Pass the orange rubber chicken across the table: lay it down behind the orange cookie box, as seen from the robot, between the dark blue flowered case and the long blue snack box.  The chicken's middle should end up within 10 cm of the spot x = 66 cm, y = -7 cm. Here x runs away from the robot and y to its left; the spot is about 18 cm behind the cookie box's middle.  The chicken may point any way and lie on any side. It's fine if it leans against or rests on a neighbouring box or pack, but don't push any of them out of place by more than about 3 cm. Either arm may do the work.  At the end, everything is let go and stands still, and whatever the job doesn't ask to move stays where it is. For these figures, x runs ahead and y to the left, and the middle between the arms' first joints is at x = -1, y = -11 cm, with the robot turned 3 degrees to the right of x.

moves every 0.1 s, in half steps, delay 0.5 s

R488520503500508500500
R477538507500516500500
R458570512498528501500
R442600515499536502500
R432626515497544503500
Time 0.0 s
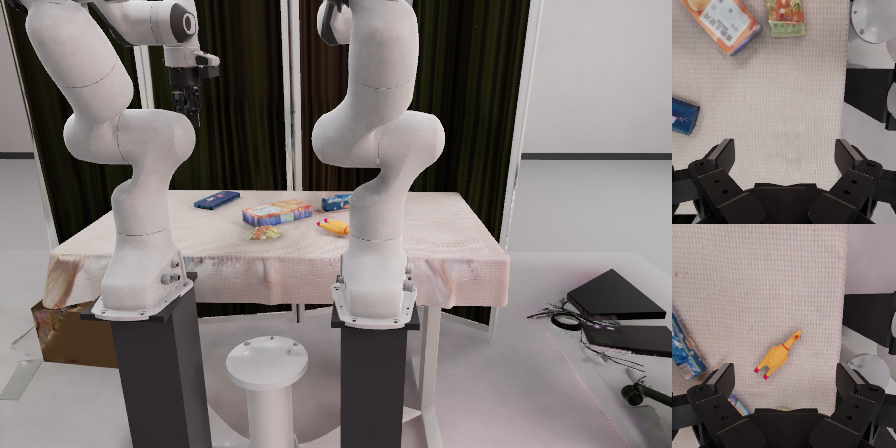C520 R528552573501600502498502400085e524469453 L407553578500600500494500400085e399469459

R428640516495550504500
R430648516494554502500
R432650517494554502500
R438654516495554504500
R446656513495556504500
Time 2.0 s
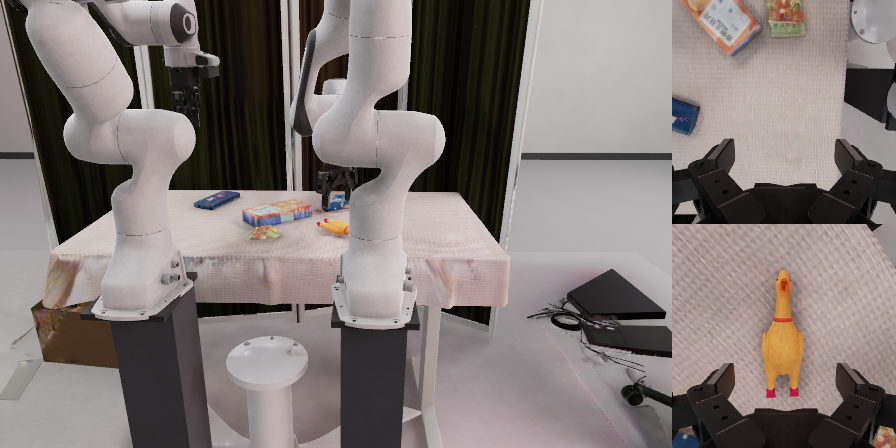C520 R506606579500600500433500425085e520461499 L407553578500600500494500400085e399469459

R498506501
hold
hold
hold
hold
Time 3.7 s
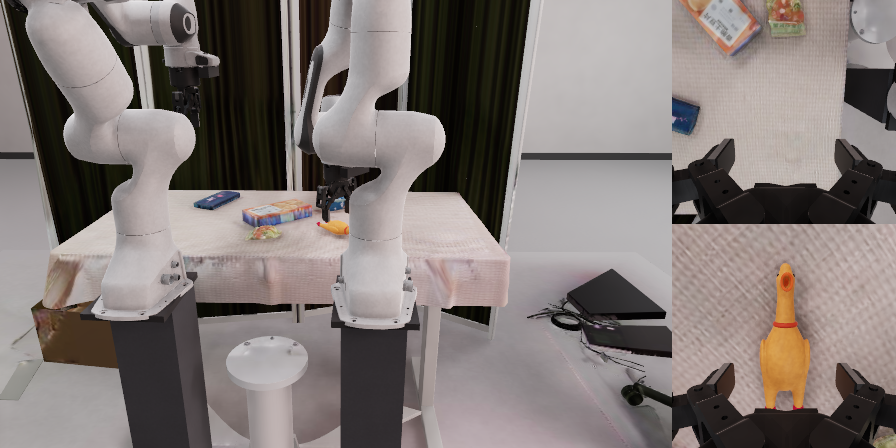C520 R505618579501600501433501425085e522464513 L407553578500600500494500400085e399469459

R503500503501500498460
R502500501499500498460
R502500501499500498460
R502500499499500498460
R502500499499500498461
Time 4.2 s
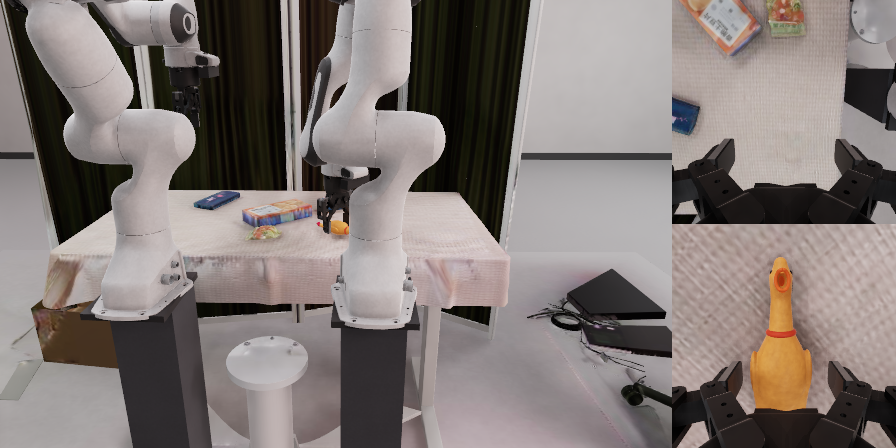C520 R505624579499600500433499426063e524467521 L407553578500600500494500400085e399469459

R502500499499500498461
R502500499499500498461
hold
hold
hold
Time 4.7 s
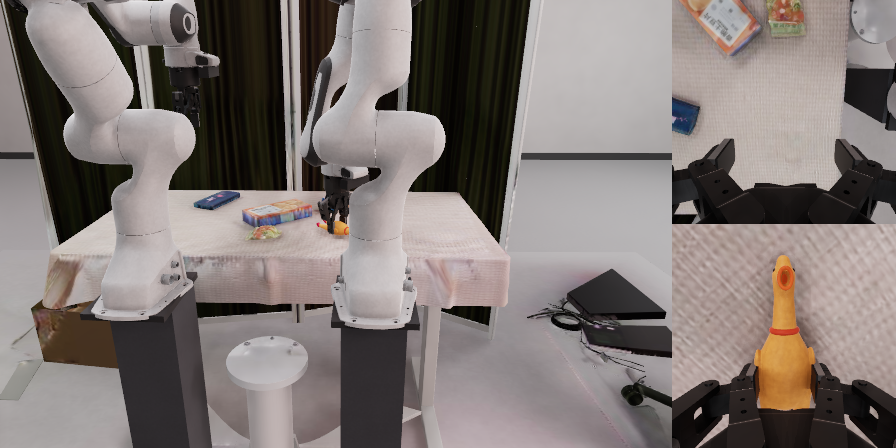C520 R505624580500600500433500426039e524467522 L407553578500600500494500400085e399469459

hold
hold
hold
hold
hold
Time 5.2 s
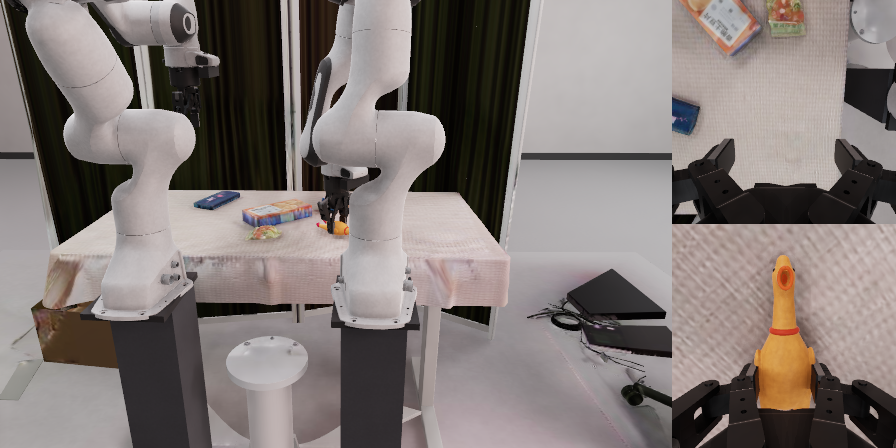C520 R505624580500600500432500426039e524467522 L407553578500600500494500400085e399469459

hold
hold
hold
hold
hold
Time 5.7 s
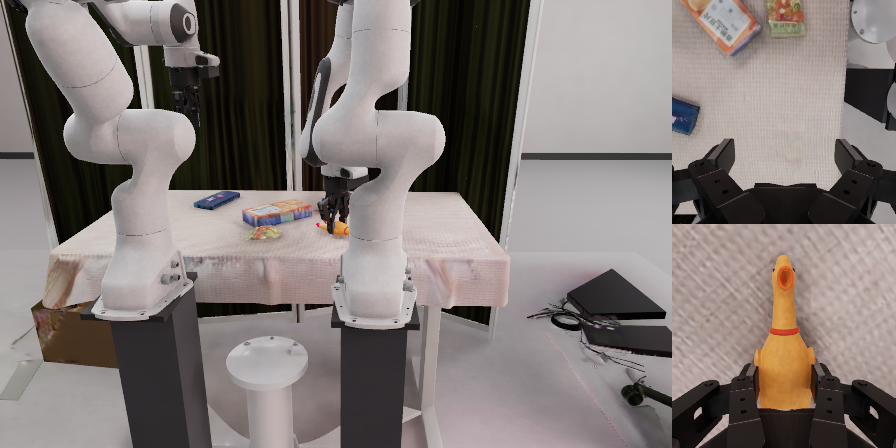C520 R505624580500600500433500426039e524467521 L407553578500600500494500400085e399469459

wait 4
R502470499
R500440500
R491400513
R482366526
R463364554
R449376575504496501490
R438418582
R434458581
R431488578
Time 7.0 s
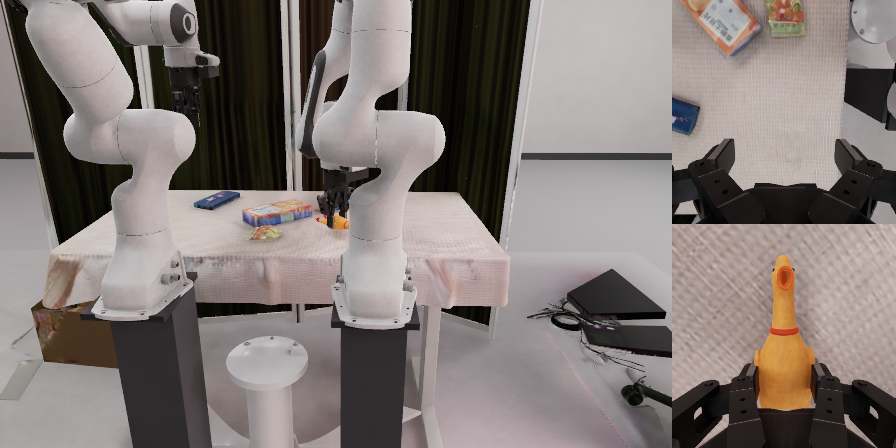C520 R505615582500600498431498427039e522465515 L407553578500600500494500400085e399469459

R447506555
R444516560
R441516565
R433514577
R442512560
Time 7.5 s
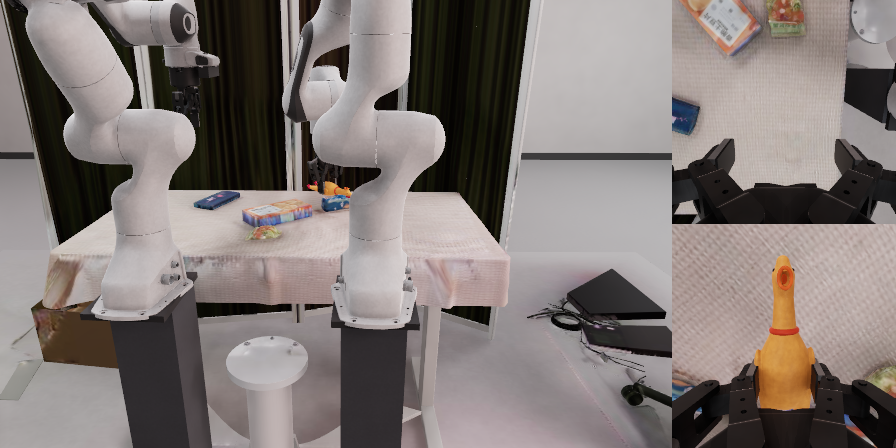C520 R497597596502600501432502426039e520463507 L407553578500600500494500400085e399469459

R440512565
R439512569
R433510579
R445508563
R442510566
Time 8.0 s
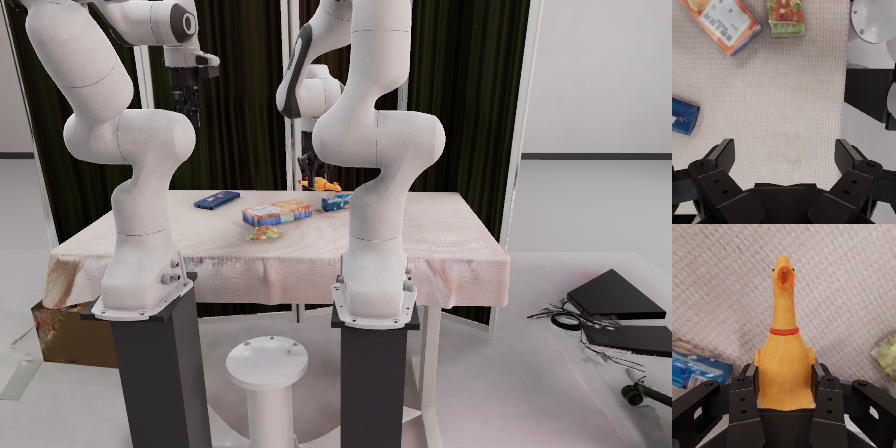C520 R489598608501600501432501426039e520466518 L407553578500600500494500400085e399469459

R442510573
R436510583
R446510565
R443512568
R440512573
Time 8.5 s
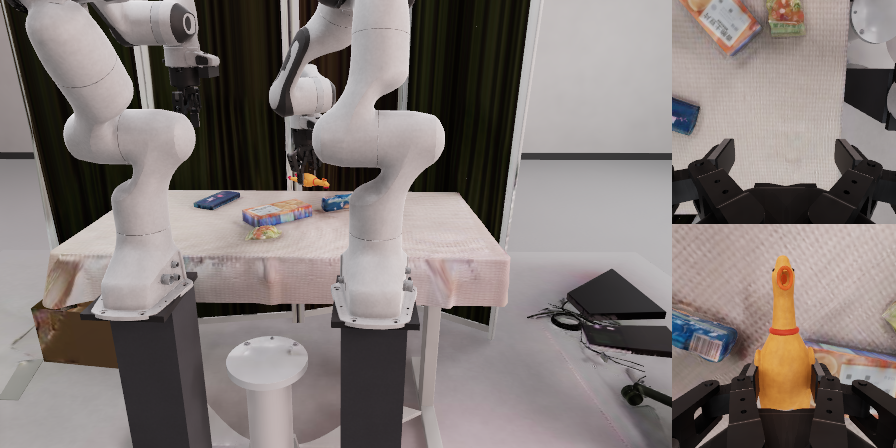C520 R481598619501600500432501426039e520471528 L407553578500600500494500400085e399469459

R432510584
R443508568
R439510571
R438512576
R433510586
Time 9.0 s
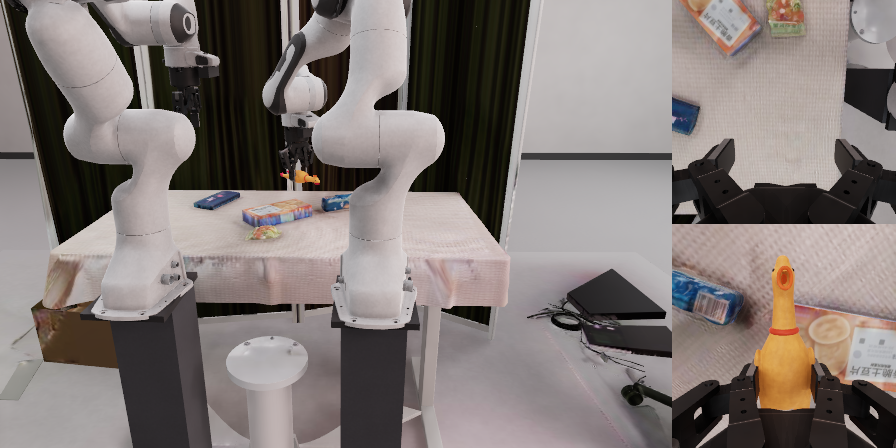C520 R473598630501600500432501426039e518477538 L407553578500600500494500400085e399469459

R443510568
R439520571
R438532574
R434538583
R444534566
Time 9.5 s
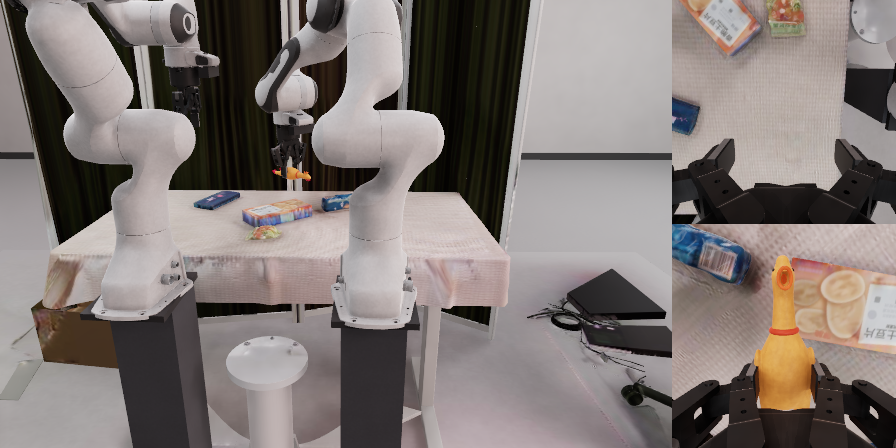C520 R465598642502600500432501426039e515485546 L407553578500600500494500400085e399469459

R449550560
R453566555
R455572552
R458562543
R464558533
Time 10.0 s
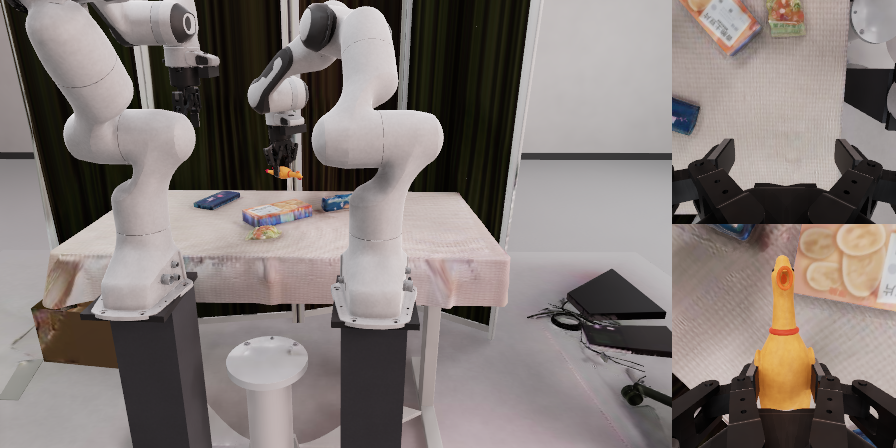C520 R458602653502600499432501426039e510496555 L407553578500600500494500400085e399469459

R472550525
R477542521
R478536519
R478530517
R478520517504500505490
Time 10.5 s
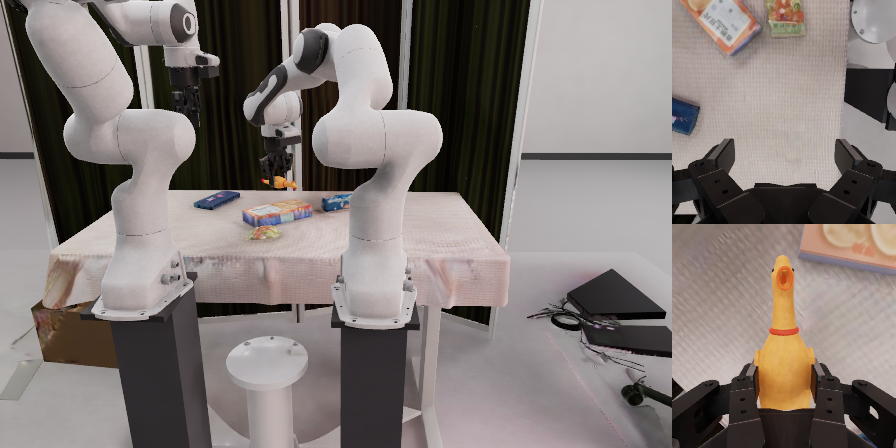C520 R454613659502600499432500426039e506507561 L407553578500600500494500400085e399469459

R477518515504500505490
R477518515504498505490
R477520515505498505490
R477522515505498505490
R477520515506500507490
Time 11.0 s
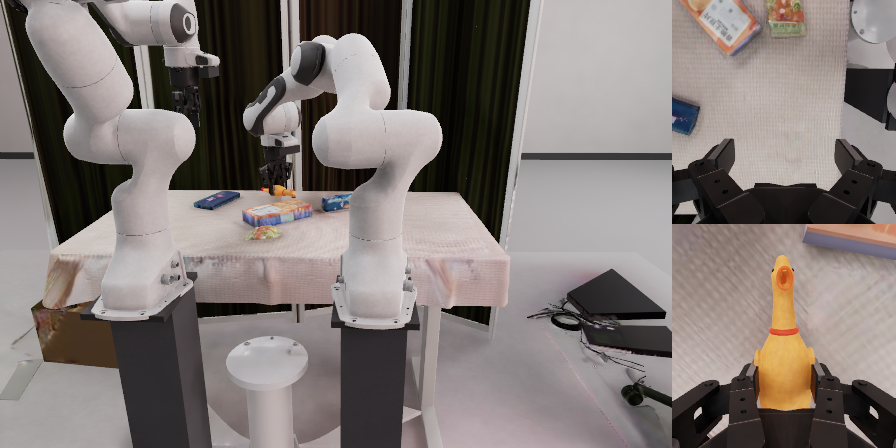C520 R453620660503600498432500427039e504513563 L407553578500600500494500400085e399469459

R477514515504500507490
R477508515504500507490
R477506515504500507490
R477504515504500507490
R479506514504500507490
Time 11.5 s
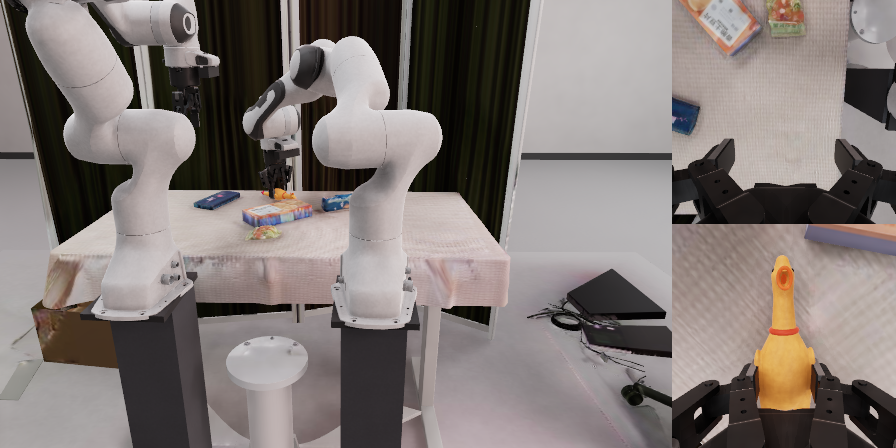C520 R453623660503600497432500426039e504515564 L407553578500600500494500400085e399469459

R479506512504500507490
R479506512504500507490
R479506512504500507490
R479506512504500507490
R479506512504500507490
R479506512504500507490
R482506509504500505490
R485506504
R487506504
R488504501
R490504501
